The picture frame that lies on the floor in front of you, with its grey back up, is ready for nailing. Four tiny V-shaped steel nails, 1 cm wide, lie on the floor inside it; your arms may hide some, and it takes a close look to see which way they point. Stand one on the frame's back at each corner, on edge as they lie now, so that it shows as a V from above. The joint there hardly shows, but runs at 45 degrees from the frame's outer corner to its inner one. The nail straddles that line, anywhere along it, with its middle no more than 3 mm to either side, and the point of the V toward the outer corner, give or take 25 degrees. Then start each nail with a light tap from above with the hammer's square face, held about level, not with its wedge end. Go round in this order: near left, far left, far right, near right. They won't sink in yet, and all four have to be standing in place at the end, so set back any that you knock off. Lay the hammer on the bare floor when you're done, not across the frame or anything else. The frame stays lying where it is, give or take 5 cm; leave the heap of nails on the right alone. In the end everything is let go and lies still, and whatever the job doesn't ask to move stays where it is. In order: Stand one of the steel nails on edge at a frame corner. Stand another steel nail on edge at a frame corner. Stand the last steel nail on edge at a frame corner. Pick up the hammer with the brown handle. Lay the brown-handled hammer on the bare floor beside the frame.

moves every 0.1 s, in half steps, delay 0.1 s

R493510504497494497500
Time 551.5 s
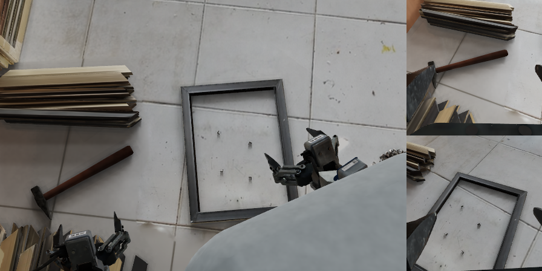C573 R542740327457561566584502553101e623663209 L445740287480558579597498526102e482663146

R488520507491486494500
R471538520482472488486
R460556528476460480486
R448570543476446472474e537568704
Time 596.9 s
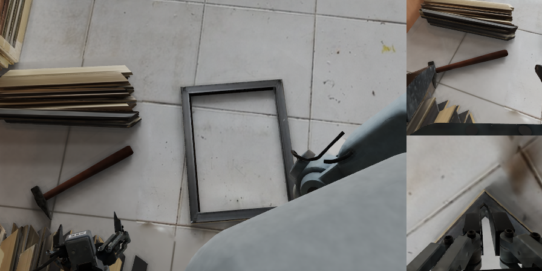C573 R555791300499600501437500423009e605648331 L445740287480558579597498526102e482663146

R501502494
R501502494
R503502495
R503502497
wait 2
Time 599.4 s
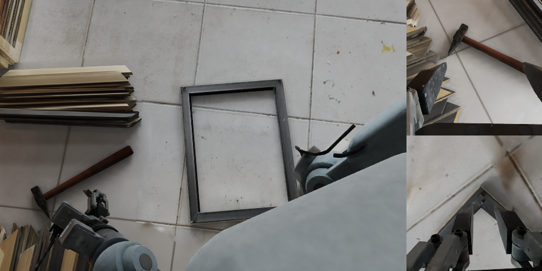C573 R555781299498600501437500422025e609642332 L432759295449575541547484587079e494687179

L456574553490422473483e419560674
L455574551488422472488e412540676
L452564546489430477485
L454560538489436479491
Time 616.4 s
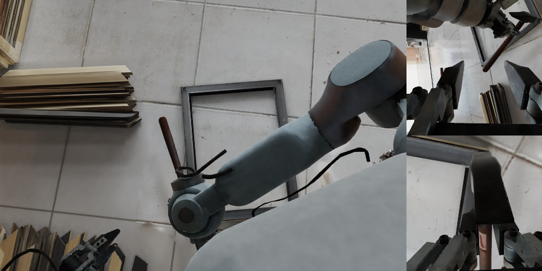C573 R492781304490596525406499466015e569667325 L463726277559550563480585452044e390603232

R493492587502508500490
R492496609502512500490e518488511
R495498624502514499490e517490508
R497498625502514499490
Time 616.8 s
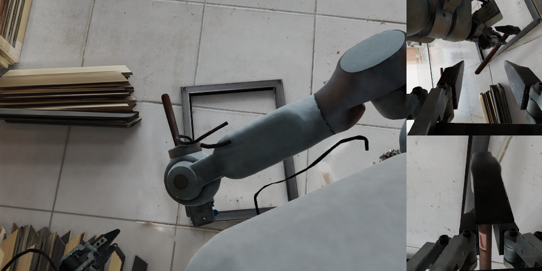C573 R491780319492596525404500472015e571665328 L463726277559550563480585452044e390603232

R495498622502512500490
R494496626502512500490
R498498627502514499490
R496498629504514499490
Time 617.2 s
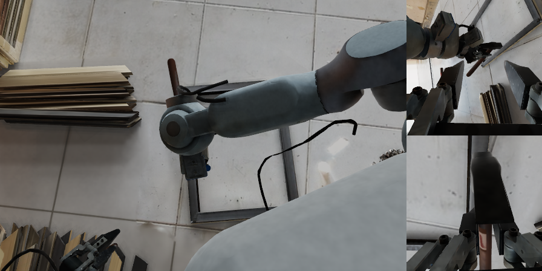C573 R490780342495597525402500480015e571662330 L463726277559550563480585452044e390603232

R492496626504514501490
R496496627502514500490e473498500
R498496627502514500490e464500497
R499498625502514499490
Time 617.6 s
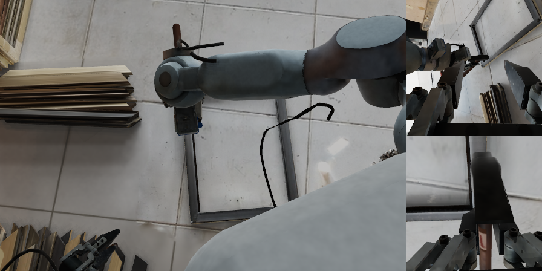C573 R488780365496596526401500488014e565661330 L463726277559550563480585452044e390603232

R503498608502512499490
R503494599502512499490
R507496565502508499490
R505494540
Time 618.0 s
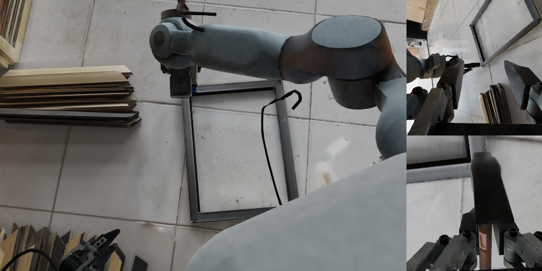C573 R487780381499596526400500495014e556660329 L463726277559550563480585452044e390603232

R504496519
R498496510
R498494508
R498494508
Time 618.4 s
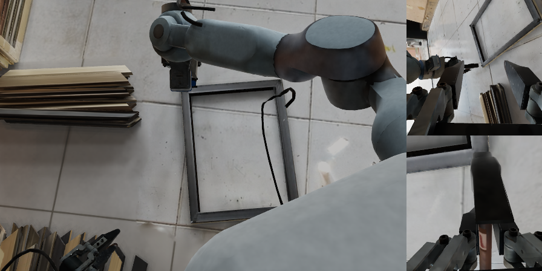C573 R488780385500596527400500497014e554660329 L463726277559550563480585452044e390603232

R500496508
R500496508
R499496506
hold
hold
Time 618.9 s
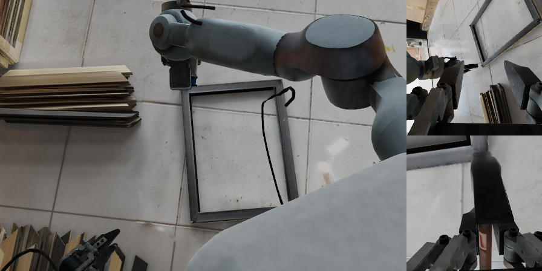C573 R488780386499596528400500497014e554659329 L463726277559550563480585452044e390603232

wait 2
R500514502
R499528504
R504544499
R511552497
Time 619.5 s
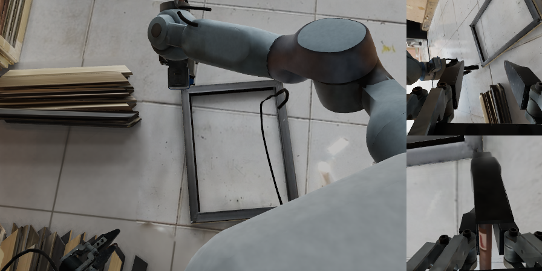C573 R486782387498596528400499496014e551660328 L463726277559550563480585452044e390603232

R513514499
R512472501
R508464500
R496470499
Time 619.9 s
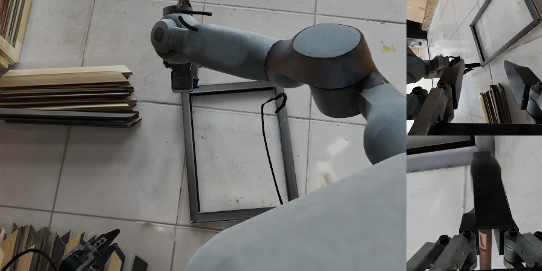C573 R489783387500596528400501497015e551661327 L463726277559550563480585452044e390603232

R526484496
R557488501
R588494509500504500490
R593496506
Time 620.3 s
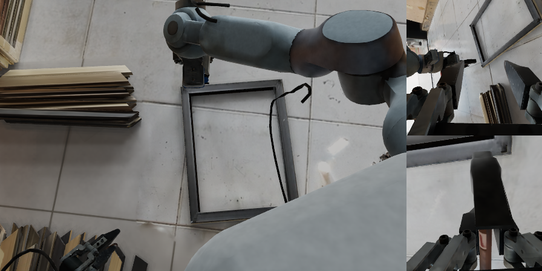C573 R497780388500596528400501497015e562659331 L463726277559550563480585452044e390603232

R597500501
R599502499502500500490e597498497
R601504498e593498491
R598506495500504502490
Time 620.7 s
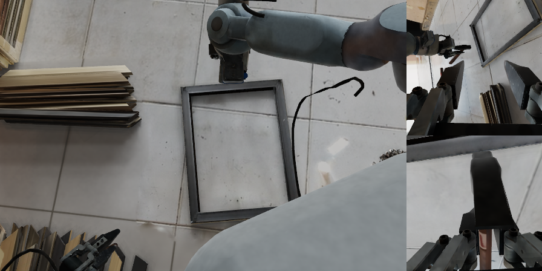C573 R517779391500596529400501498015e581656333 L463726277559550563480585452044e390603232

R597502501
R598502503
R596502503
R593504500500502498490
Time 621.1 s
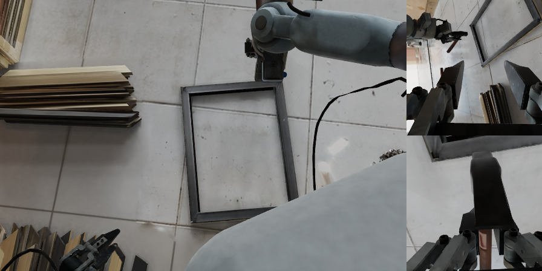C573 R537779392499595530400500499014e597653331 L463726277559550563480585452044e390603232

R561504496
R530504493
R507502496
R505504495
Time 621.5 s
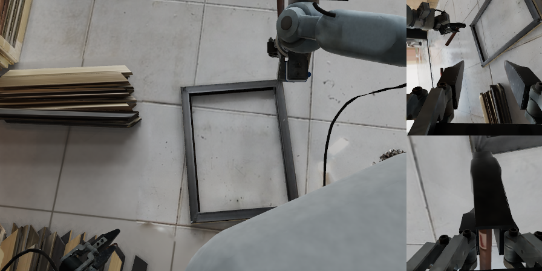C573 R548779393500595530400500500014e604651330 L463726277559550563480585452044e390603232

R505504495
R505504495
R505504497
R505504497
R503502497
hold
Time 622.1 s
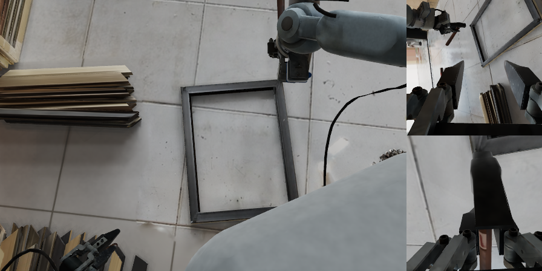C573 R548779392500595530400500500014e604651330 L463726277559550563480585452044e390603232

hold
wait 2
R500516500
R501530502
R502542500
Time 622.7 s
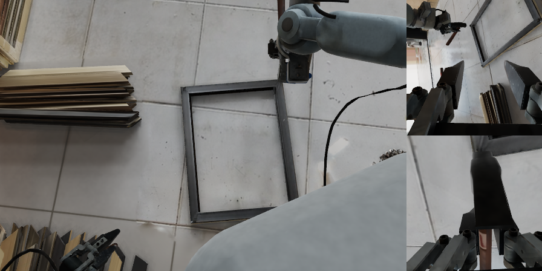C573 R548781392500595530400500500014e603652329 L463726277559550563480585452044e390603232

R504546501
R504508501
R504468501
R500462498
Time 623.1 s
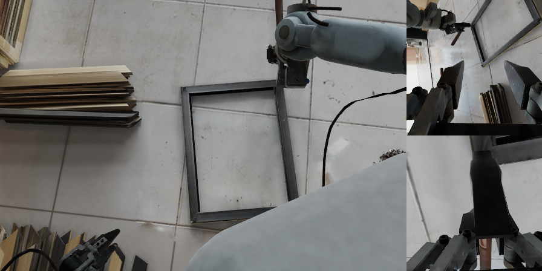C573 R549786392501595530400501500015e601655329 L463726277559550563480585452044e390603232

R491466502
R493478476
R500482457
R500490422501502502490
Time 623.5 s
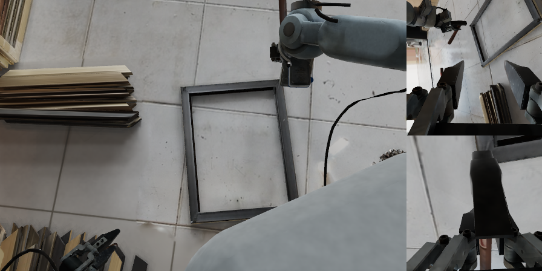C573 R550780389501595531400501500014e606651328 L463726277559550563480585452044e390603232

R500500397
R502504381
R502502379e545508466
R504500382500500502490e544510463
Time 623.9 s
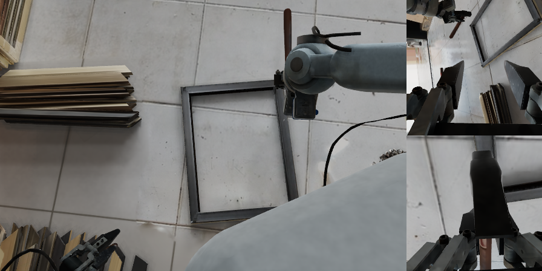C573 R552780371501595532400501502014e615650324 L463726277559550563480585452044e390603232

R500500379
R502498381500502502490
R504500382
R504502380
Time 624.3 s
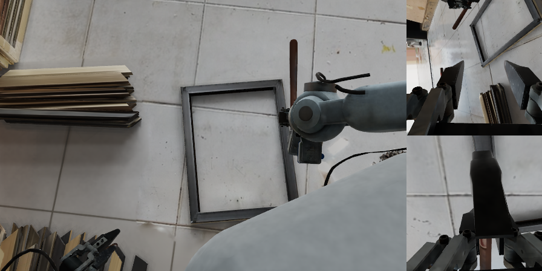C573 R553779348501594533400500504014e622652318 L463726277559550563480585452044e390603232

R506502380498500500490
R508500381
R506500380500502500490e517526463
R507500395e516528461
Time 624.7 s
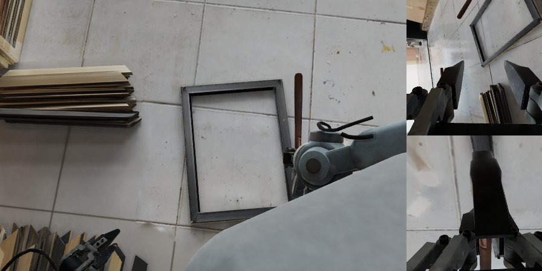C573 R555779326502594534400500504014e625654313 L463726277559550563480585452044e390603232

R504502406
R499500446
R497500468
R499500487
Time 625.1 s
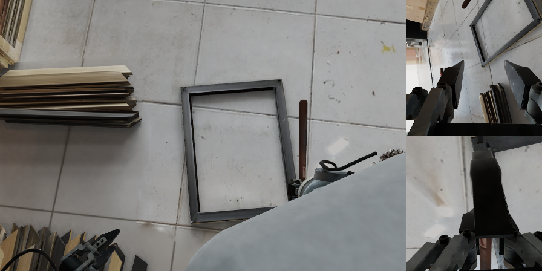C573 R557780312502594534400501505014e627658308 L463726277559550563480585452044e390603232

R498500493e505506489
Re507504489
hold
hold
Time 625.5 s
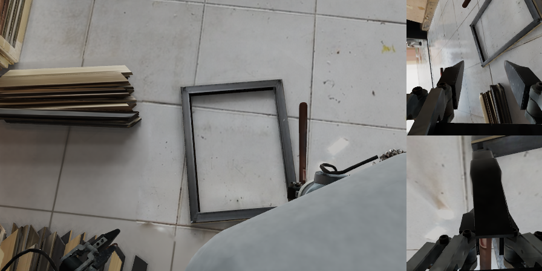C573 R557780310502594533400500505014e627659307 L463726277559550563480585452044e390603232

hold
R500516502
R501532504
R501544502
R502546500
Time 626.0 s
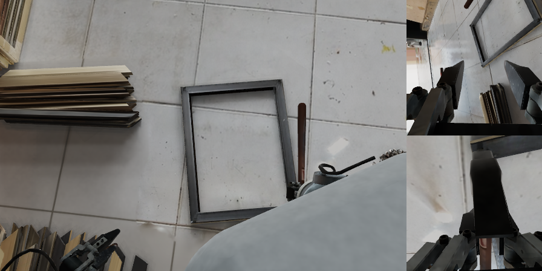C573 R556783311502594534400500505014e627660306 L463726277559550563480585452044e390603232

R502508500e507510481
R502470500e523492483
R499460496
R493466496
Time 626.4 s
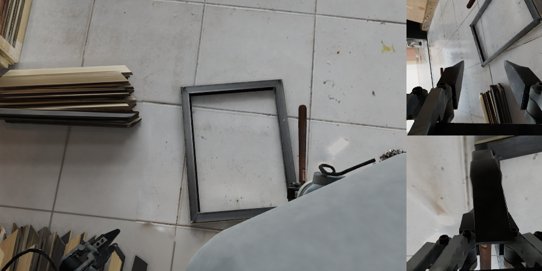C573 R557783311503594533400501505015e628662304 L463726277559550563480585452044e390603232

R496482499
R497492503
R497496505
R497498503
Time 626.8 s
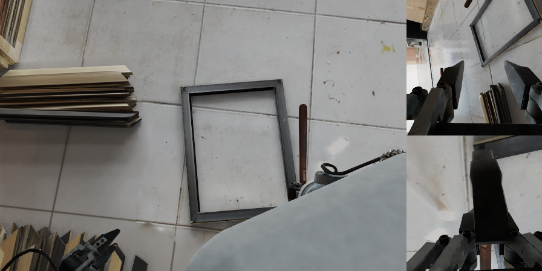C573 R557780310502594533400501505014e629660304 L463726277559550563480585452044e390603232

R497498505
R497498505
R499500504
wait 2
R504502509501500504490
R508502518501500506490
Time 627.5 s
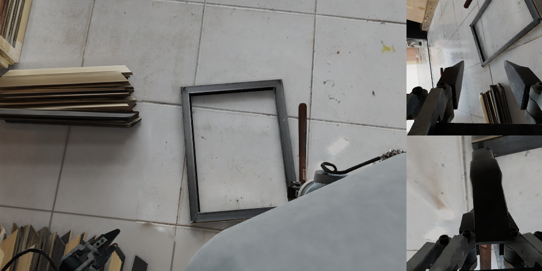C573 R556780311501594533400499505014e630659304 L463726277559550563480585452044e390603232

R525506543500500510490
R533508561500500518490
R545508579502502519490
R545508579500502518490
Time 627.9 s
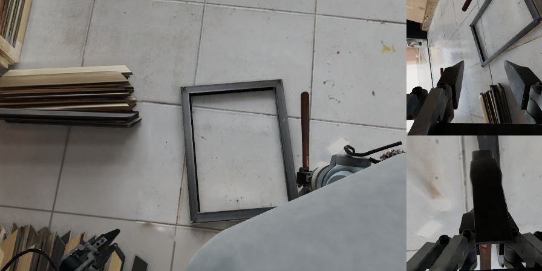C573 R560781320491594533401488504014e635652303 L463726277559550563480585452044e390603232

R541510578499500520490
R543508585501500521490
R545512585502502519490
R546518583502502519490e511492488
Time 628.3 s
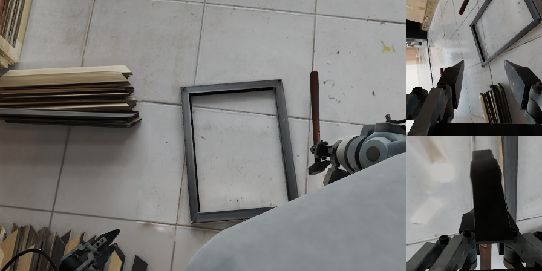C573 R567783335475591532404473504014e641644302 L463726277559550563480585452044e390603232

R535524560501502513490e502508490
R532532537501502506490
R512534509
R506532501
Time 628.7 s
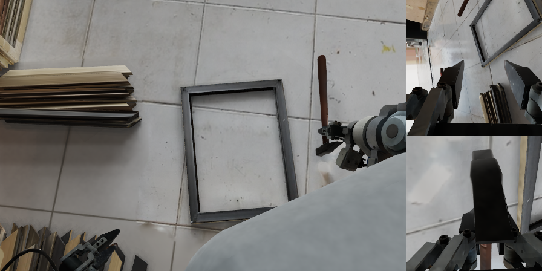C573 R572787346467589533407464504014e641645301 L463726277559550563480585452044e390603232

R504524499
R503518497
R503510497
R501506494
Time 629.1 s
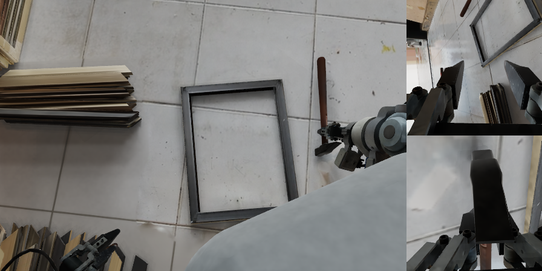C573 R573791347467589533407464504014e639648301 L463726277559550563480585452044e390603232

R501504494
R501504494
R501502496
hold
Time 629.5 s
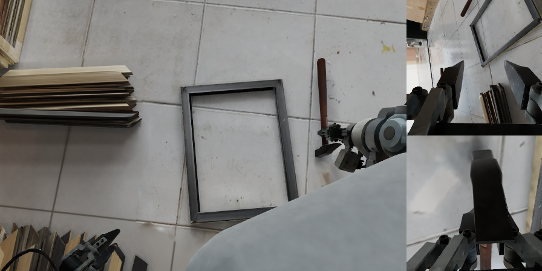C573 R573792346467589533407464504014e639648301 L463726277559550563480585452044e390603232

hold
R500500498500500500508
hold
hold
hold
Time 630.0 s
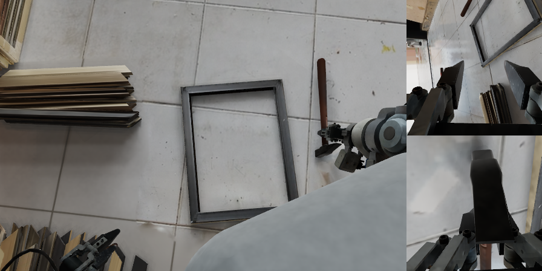C573 R573792346467589533407464504015e639648301 L463726277559550563480585452044e390603232

hold
R500500498500500500525
R502500499500500500525
R508498500500500500540
R513496499500500500535
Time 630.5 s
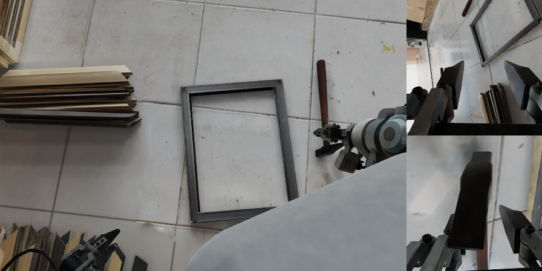C573 R573791346467589533407464504040e640648301 L463726277559550563480585452044e390603232

R515496497500500498540
R513498497498500500527
R513498497498500500515
R513498499500502500505
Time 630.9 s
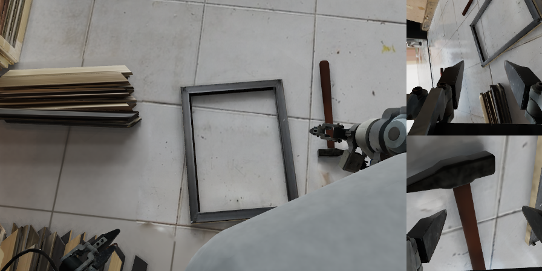C573 R575791346467589532407464504084e641646301 L463726277559550563480585452044e390603232

R509482498
R503466497
R502444500
R497426505
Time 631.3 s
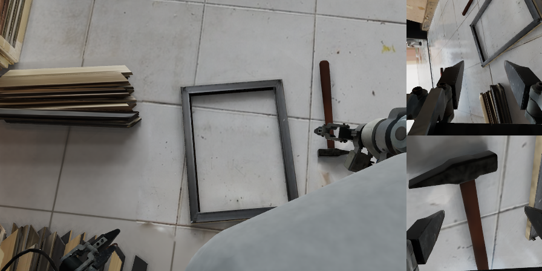C573 R577786344468589532407464504087e643642300 L463726277559550563480585452044e390603232

R492420506
R489422503
R491442502
R493458504
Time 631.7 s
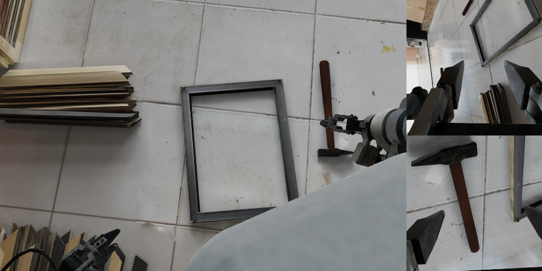C573 R577772345468589533407464505087e647632299 L463726277559550563480585452044e390603232

R496480501
R497492503
hold
R501498504
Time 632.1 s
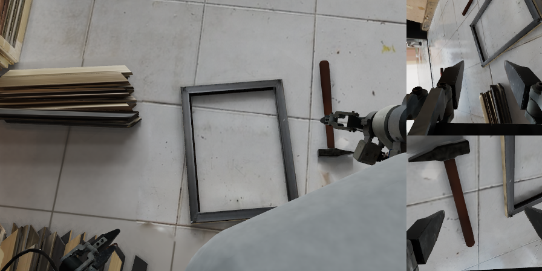C573 R576768345467589533407464504087e648629298 L463726277559550563480585452044e390603232

hold
hold
hold
hold
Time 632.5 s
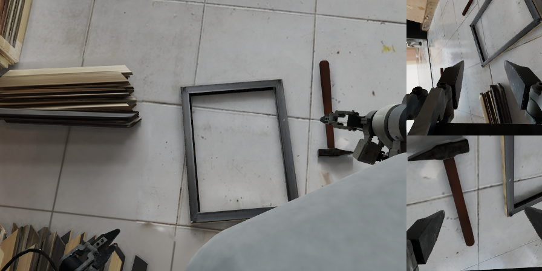C573 R576768345467589533407464504087e648629298 L463726277559550563480585452044e390603232

hold
hold
hold
hold
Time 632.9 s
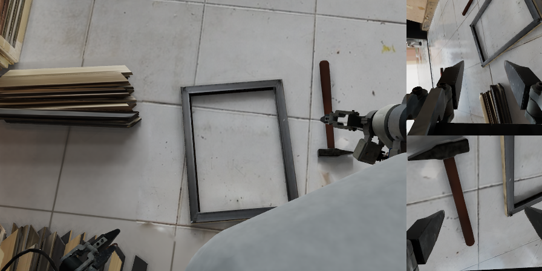C573 R576768345467589533407464505087e648628298 L463726277559550563480585452044e390603232

hold
hold
hold
hold
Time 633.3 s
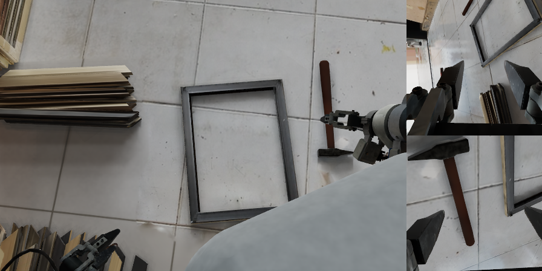C573 R576768345467589533407464505087e648628298 L463726277559550563480585452044e390603232

done
